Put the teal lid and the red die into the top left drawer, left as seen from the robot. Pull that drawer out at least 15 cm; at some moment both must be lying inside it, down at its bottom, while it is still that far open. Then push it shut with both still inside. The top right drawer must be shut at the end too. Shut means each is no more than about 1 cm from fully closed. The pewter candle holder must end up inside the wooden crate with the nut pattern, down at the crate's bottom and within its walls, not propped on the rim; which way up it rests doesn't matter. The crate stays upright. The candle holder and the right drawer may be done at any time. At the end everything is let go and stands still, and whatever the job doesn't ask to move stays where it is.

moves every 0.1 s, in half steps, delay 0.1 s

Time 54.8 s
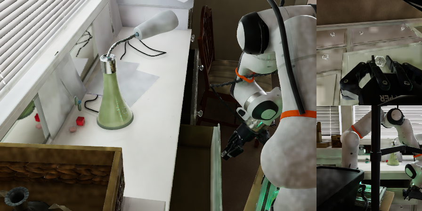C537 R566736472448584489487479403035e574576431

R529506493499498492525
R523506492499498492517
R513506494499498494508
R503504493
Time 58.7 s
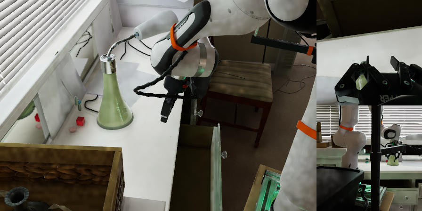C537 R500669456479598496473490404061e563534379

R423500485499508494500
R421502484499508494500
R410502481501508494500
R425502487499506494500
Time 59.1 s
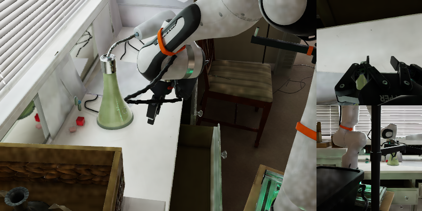C537 R489668452481598496471491405061e560535379

R423502484499508494500
R420502482499508494500
R411502475499508492500
R428502479499506494500
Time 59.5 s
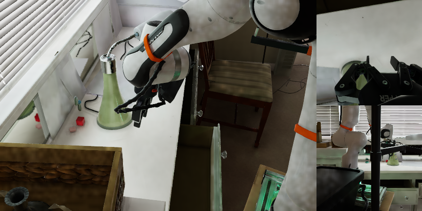C537 R478668448483598498470492405061e555536379

R425502473499508492509
R424502469497508492509
R418500464497508492507
R433502470497506492500
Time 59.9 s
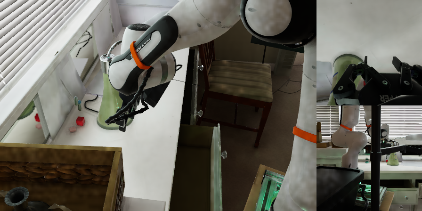C537 R467668443484599499468494405070e550538379

R432502466497506490500
R431502462497508490500
R422500455496508488500
R438500463497508490500
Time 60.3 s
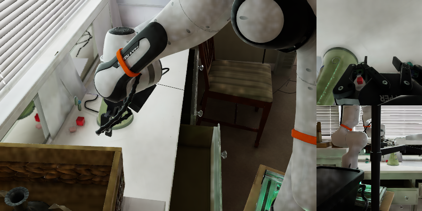C537 R457668437486599500466495406071e546540378

R435500459497508490500
R435500457496508488500
R428500450496508488500
R441500460497506490500
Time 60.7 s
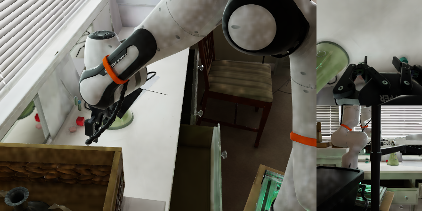C537 R447667430489599500465496407071e541542377

R439502457497506490500
R438502455498508488500
R429500448498508488500
R441500456498508488500
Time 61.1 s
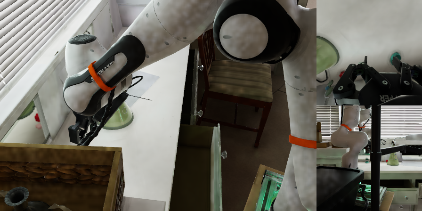C537 R438667423491600500463497407071e537544376

R438502455498506488500
R436504455498508488500
R432504454498508488500
R441504458498508490500
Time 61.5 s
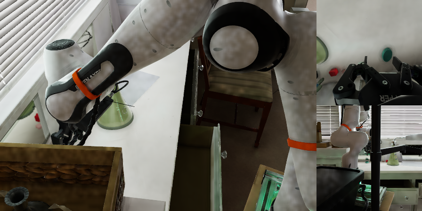C537 R429667415493600500462497408071e532547374

R453520469498506490500
R469530481500506490500
R478538489500506488500
R482536491500508490500
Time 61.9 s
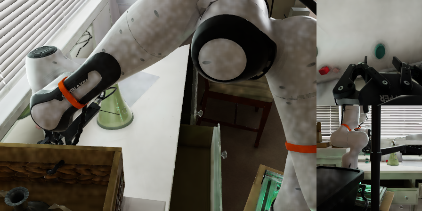C537 R424670411495600500461498408071e527551373

R485530492498506490500
R487522492499506492500
R487518492499506492500
R489516492499506492500
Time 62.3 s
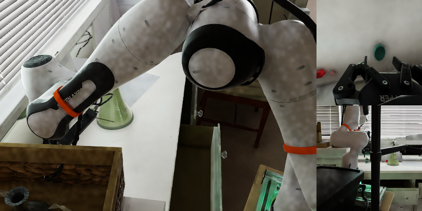C537 R422675410497600500460499408071e524554373

R489516492499506492500
R491514491499506492500
R493510493499504492500
R495506495499504492500
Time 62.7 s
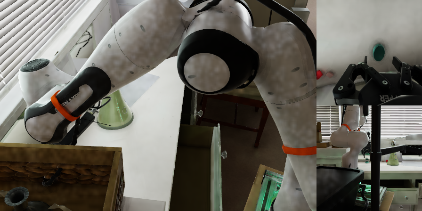C537 R421677410497600500459499409071e522556373

R497502494499504492500
R499500496499504494500
R499498496499504494500
R499498496499504494500
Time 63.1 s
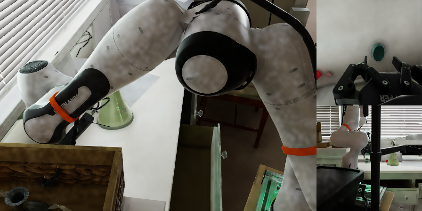C537 R420677410497600500459499409071e521556373

R499498496499504494500
R499498496499504494500
R499498496499504494500
R501498496499504494500
R499500496499504494500
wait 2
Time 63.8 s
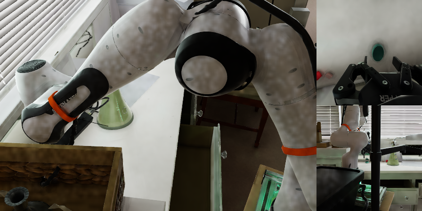C537 R420677409499600500458499409071e521556373

hold
hold
hold
hold
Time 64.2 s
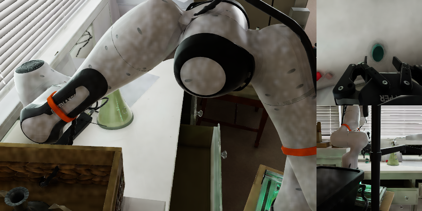C537 R420677409500600500457500409071e521557373

R500518500
R502532502
R502542502
R498538502
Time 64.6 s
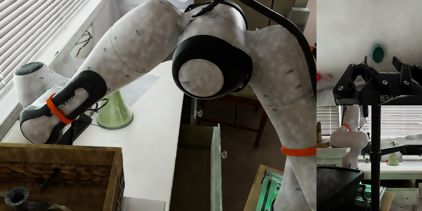C537 R421680408502600499457500410071e520558373

R494534503
R490526503503498506500
R490522503503498506500
R490522503501498506500
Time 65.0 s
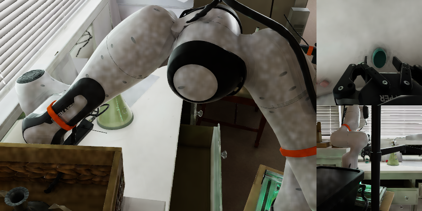C537 R422685408503600499458501409071e518560374

R490520503501498506500
R490520503501498506500
R490518503501498508500
R490512503501498508500
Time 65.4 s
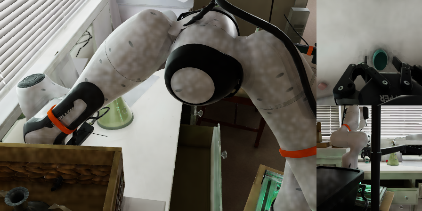C537 R422687408503600500458501409071e517561374

R490508503501498506500
R492504503501498506500
R492502503501498506500
R492502503501498506460
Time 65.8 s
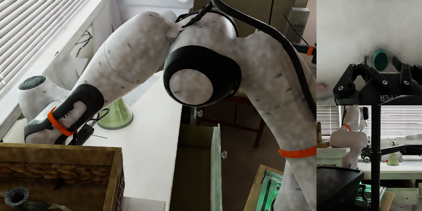C537 R422688409503600500458501409071e517562374

R492502503501498506460
R492502503501498506460
R494502501501498506460
R498502500501498504460
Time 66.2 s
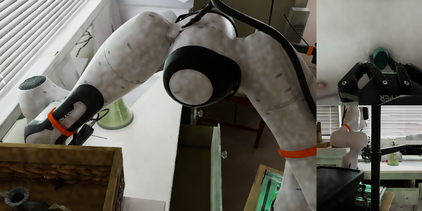C537 R421688409501600500458501409040e517562374

R502502500498498502461
R506502497498498500461
R506502497498498500461
R506502497
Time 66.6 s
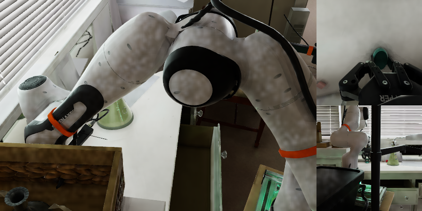C537 R420688409501600501458501409040e517562374

R506502497
R506502497
R506502497
R506502497
R506502497
R506502499
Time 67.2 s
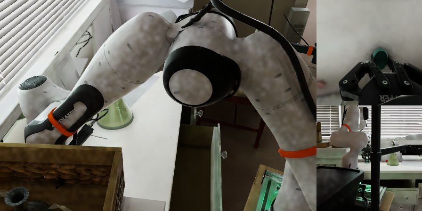C537 R420688409501600500459501409040e517562374

R506502499
R506502499
R506502499
R506502499
R506502499
R508454499
R510408500
R537376515
R567356526496500499490
R597384536
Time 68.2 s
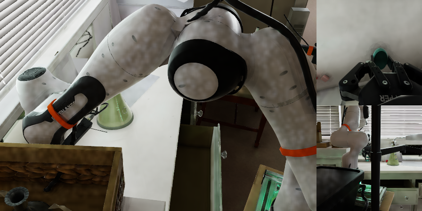C537 R420678411498600500459499409040e521557375

R612420542495498497490
R618454541495498497490
R593476524495498497490
R586484521496498499490
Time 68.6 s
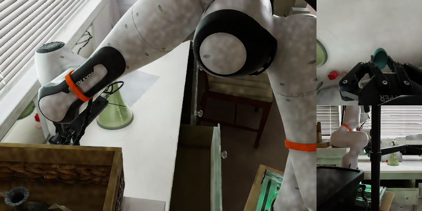C537 R435669419500600498460498408040e531548376

R581486524494498501490
R586484531494498503490
R569482526
R573480525
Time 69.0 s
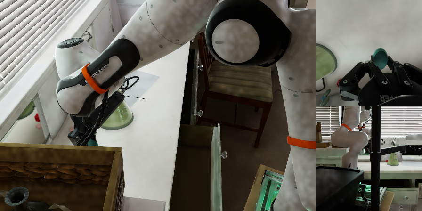C537 R446670424501600496461497408040e536545377

R577480525495500505490
R585482527494498503490
R568482522495500505490
R572480521497500505490
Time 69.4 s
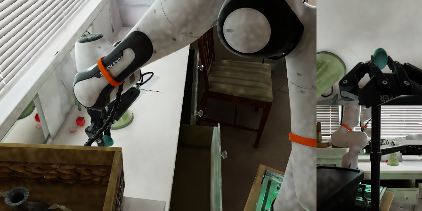C537 R457670429501600494463495407040e542542378

R576480519497500505490
R586482521495498505490
R569480516495500505490
R571480515495500505490
